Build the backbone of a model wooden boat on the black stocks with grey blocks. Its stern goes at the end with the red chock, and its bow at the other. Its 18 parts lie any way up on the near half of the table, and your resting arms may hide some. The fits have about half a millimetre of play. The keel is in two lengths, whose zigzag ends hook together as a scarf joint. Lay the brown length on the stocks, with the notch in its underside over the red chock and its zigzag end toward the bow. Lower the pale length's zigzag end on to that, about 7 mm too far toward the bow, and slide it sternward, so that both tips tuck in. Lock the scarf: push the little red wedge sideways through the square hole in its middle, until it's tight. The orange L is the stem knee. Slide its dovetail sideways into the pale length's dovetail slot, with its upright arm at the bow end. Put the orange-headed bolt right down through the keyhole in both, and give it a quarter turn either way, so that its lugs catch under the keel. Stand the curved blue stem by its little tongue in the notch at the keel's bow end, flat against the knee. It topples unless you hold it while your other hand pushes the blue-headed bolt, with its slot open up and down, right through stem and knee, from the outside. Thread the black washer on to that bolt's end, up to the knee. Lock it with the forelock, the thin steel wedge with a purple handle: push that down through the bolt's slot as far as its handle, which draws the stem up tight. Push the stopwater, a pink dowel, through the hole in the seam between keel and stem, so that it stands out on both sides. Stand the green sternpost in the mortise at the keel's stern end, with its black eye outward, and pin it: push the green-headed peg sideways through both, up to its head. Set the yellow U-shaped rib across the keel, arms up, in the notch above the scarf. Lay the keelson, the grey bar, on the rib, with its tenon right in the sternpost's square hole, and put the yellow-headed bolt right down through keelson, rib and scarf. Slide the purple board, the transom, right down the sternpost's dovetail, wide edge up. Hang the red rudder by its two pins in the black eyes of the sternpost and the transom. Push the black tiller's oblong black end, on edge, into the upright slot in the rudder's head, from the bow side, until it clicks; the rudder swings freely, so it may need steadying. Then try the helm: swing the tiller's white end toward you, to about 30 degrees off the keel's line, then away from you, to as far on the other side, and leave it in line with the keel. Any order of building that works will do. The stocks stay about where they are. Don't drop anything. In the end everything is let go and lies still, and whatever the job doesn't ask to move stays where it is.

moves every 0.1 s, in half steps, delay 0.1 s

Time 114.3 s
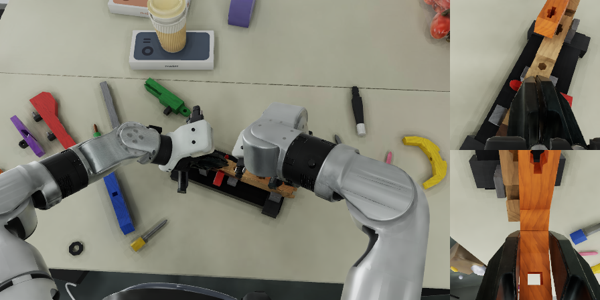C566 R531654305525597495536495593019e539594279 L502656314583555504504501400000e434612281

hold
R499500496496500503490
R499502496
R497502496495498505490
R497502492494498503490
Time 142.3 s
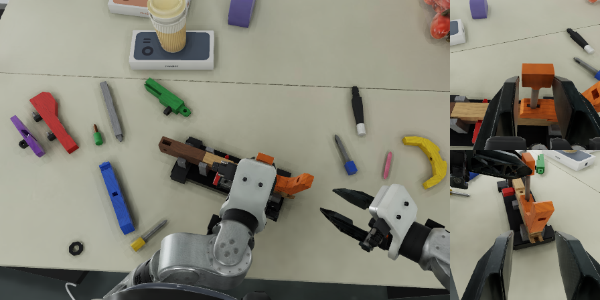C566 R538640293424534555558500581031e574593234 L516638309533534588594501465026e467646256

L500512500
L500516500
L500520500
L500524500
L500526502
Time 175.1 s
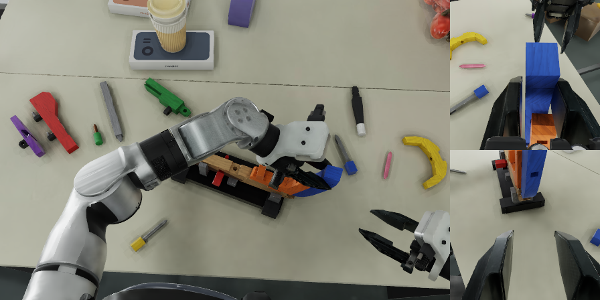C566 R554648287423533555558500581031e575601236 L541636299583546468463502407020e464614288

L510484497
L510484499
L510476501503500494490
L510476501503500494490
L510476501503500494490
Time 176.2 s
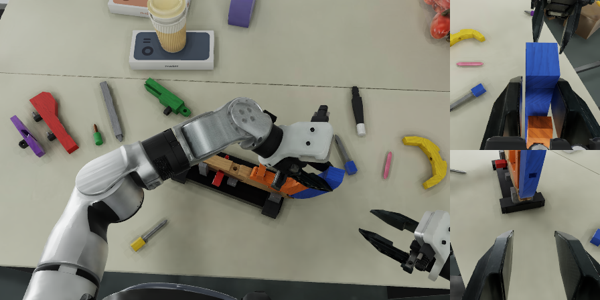C566 R554648287423533555558500581031e575601236 L542635298582548468463501407020e465613288

L502494502
hold
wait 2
L502504502
L504506499500498502490
L502508500
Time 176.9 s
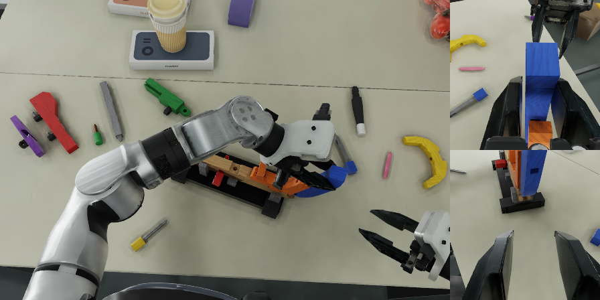C566 R554648287423533555558500581031e575601236 L543635298582547468463502407020e465613288

L498512502
L496512501
L494514501
L492516501
L490518503
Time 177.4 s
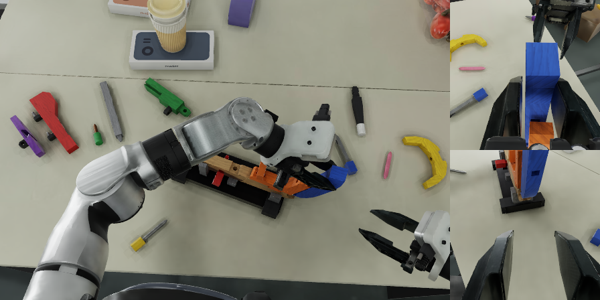C566 R554648287423533555558500581031e575601236 L542635298583546468464501407020e465613288

L490516501
L490514501
L490512501
L494510499
L494510499
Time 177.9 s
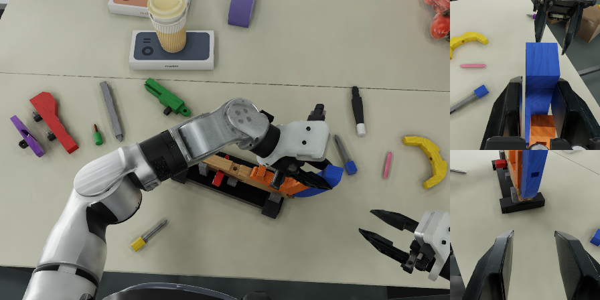C566 R554648287423533555558500581031e575601236 L541636299583546469464502407020e464614288

L496510499
L496510499
L496510499
L496508499
L496508499
L496508501
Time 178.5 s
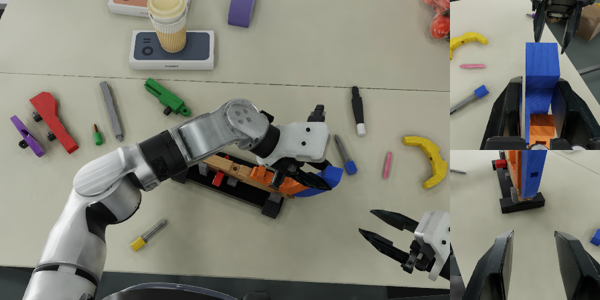C566 R554648287423533555558500581031e575601236 L541636298583546469463503407020e464614288

L498506500
L498506500
L498506500
L498504500
L498504500
L498504500
L498504500
L498504500
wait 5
L502498500
L504494499
L506490497
L508486497
L508484497
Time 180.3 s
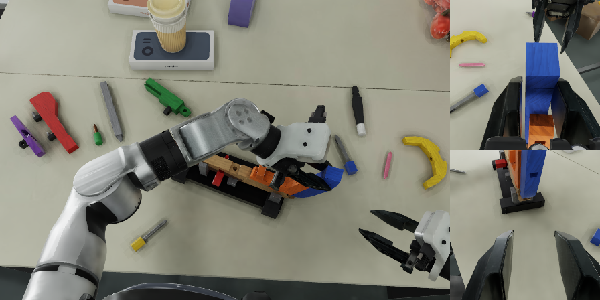C566 R554648287423533555558500581031e575601236 L541637298581549469464501407020e464614288

L510478499501502494490
L510476499503502494490
L510476499503502492490
L510476497503504492490
L510476497503504492490
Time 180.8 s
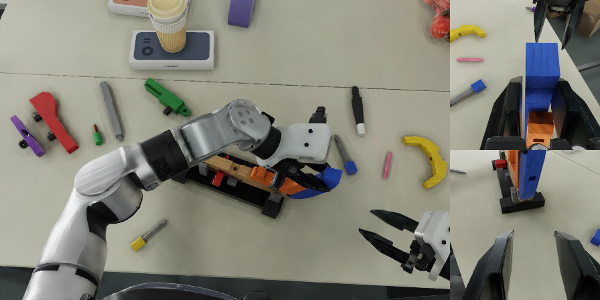C566 R554648287423533555558500581031e575601236 L541638298581550469465500406020e464613288

L510476497503502492490
L510476497503502492490
L508478497503502494490
L506486499
L504492499
hold
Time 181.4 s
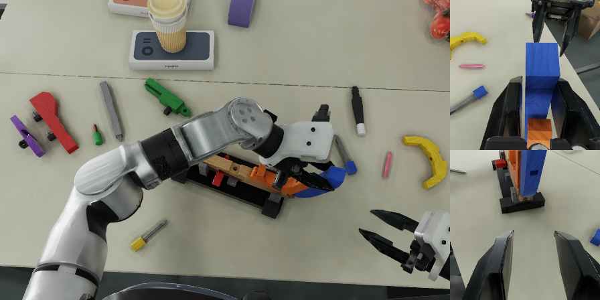C566 R554648287423533555558500581031e575601236 L542635298582548469464502407020e465613288

hold
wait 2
L502504500503500504490
L504508499503500508490
L502512498504500512490
L500518500504500514490
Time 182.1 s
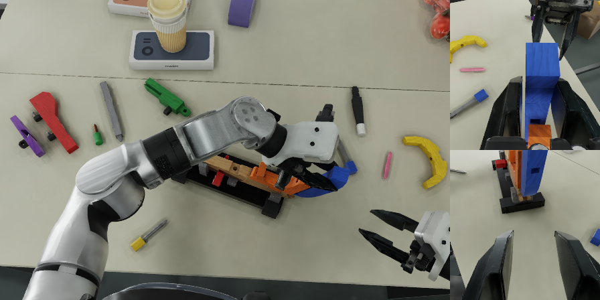C566 R554648287423533555558500581031e575601236 L543634297581549468462503407020e465612288

L498518502504498512490
L499514504503498510490
L497514505503498508490
L499512504503500506490
L497512505
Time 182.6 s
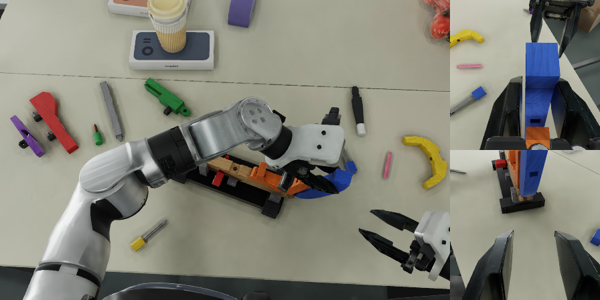C566 R554648287423533555558500581031e575601236 L544635297579553469462502407020e467611288

L497510505
L496506503
L498504500
hold
hold
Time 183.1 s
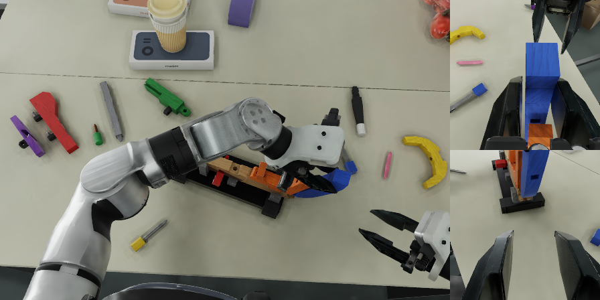C566 R554648287423533555558500581031e575601236 L543637297578554470463502407020e467611288

hold
L498498500498500498490
L498494502495498495490
L498492502495498493490
L500490500493498491490
L502490500493500491490
L502490498493500493490
L502492498495500495490
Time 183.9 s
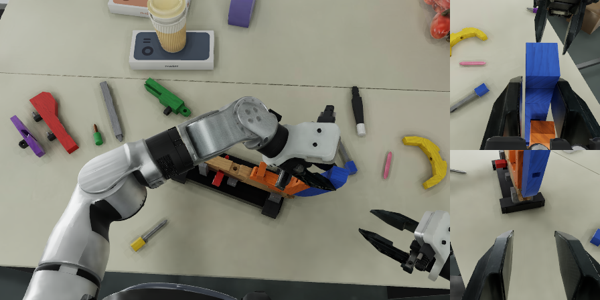C566 R554648287423533555558500581031e575601236 L543636298581551470464502407020e466612288

L501494496495500495490
L501496496495500497490
L501496496
L499496496
hold
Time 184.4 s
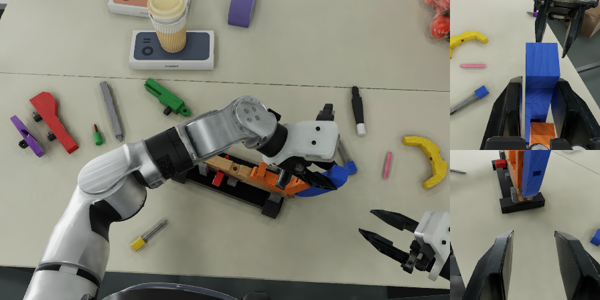C566 R554648287423533555558500581031e575601236 L543635298581549469464501407020e466612288

hold
hold
hold
L498502500
L496504499
L496506499
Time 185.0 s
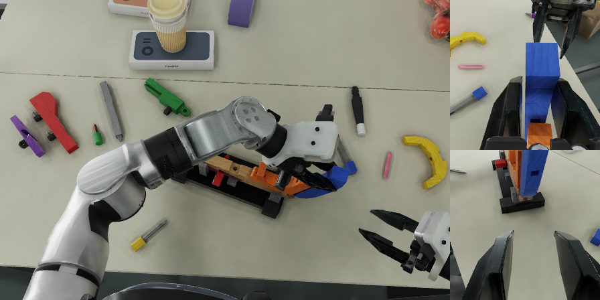C566 R554648287423533555558500581031e575601236 L543635298581549469464501407020e465612288

L496506501
L496508503
L496508503
L494510503
L494512503
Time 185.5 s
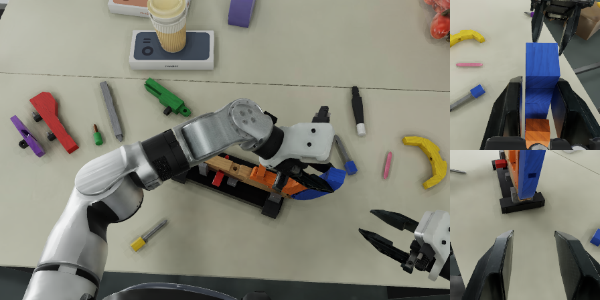C566 R554648287423533555558500581031e575601236 L542636298582548468464500407020e465613288

L493512505
L493510507
L495508505
L496506503
L498506500
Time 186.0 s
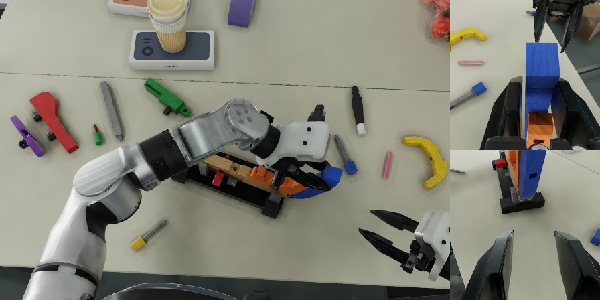C566 R554648287423533555558500581031e575601236 L541637299582548469465500406020e464614288

L498506500
L498506500
L498506500
hold
hold
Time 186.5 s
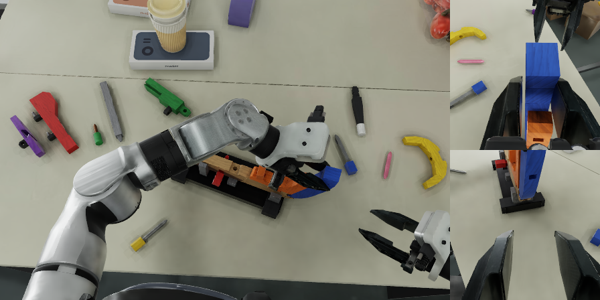C566 R554648287423533555558500581031e575601236 L541637298582548469464500407020e464614288

hold
R500500502498504498500
R500500502495506497500
R501504506489510491500
R502506512484512490500
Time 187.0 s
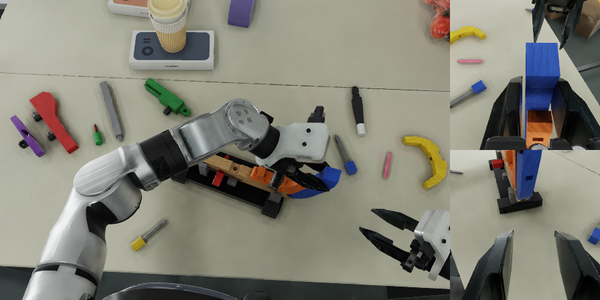C566 R555648288426535557561501579031e575599235 L541638298582548469464500407020e464614288

R503510520478514487500
R502514526474518485500
R505518534469520482500
R505518540469522480500
R508520543467524480500
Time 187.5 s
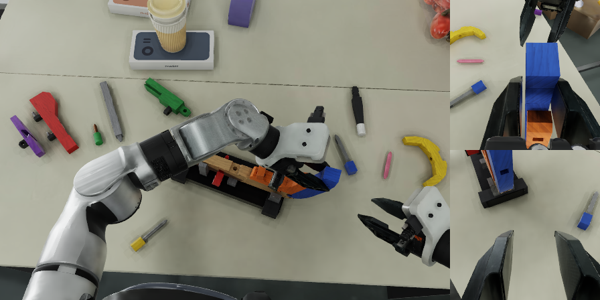C566 R556650295439553558572507569031e574594236 L541638298582548469464500407020e464614288

R510520543467526478500
R508520545467526478500
R506520546467524478500
R508520545469524478500
R513518547469528480500
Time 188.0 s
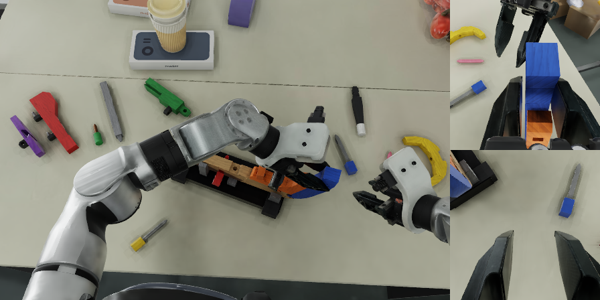C566 R557655304459576551584508554031e573594242 L541638298582548469464500407020e464614288

R513518549469528480500
R513516547471528480500
R513510533480520487500
R512506527484518488500
R508506527488516489500
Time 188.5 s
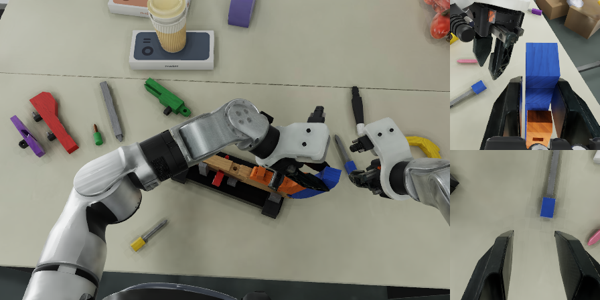C566 R560659311478589540592505538031e570596255 L541638298582548469464500407020e464614288

R500506528488512489500
R505506522491512491500
R505504520493510493500
R502502518493510495500
R500500516495506497500
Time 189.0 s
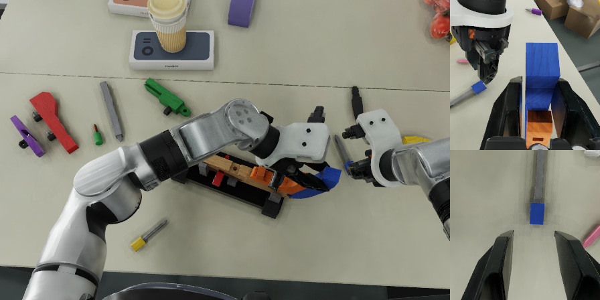C566 R560663315487594533595502531031e565598262 L541638298582548469464500407020e464614288

R498498514497504496500
R498498512499504496500
R498498512
R496498513500502498500
R494496513
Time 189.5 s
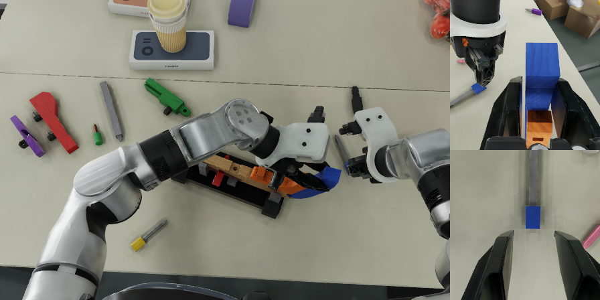C566 R561664316490595531596501527031e563599265 L541638298582548469464500407020e464614288

R495494509
R499490508
R495488511
R495488511
R497492506
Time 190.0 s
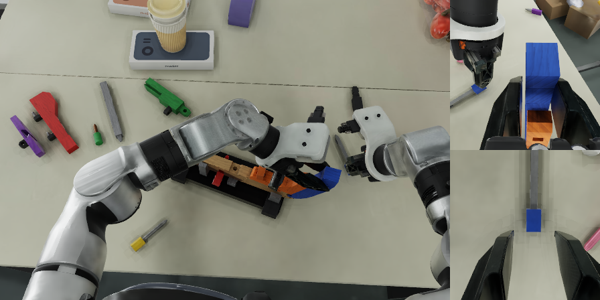C566 R560664317490595530596501527031e562599266 L541638298582548469464500407020e464614288

R499496504
hold
hold
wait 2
R500514502
R499524506
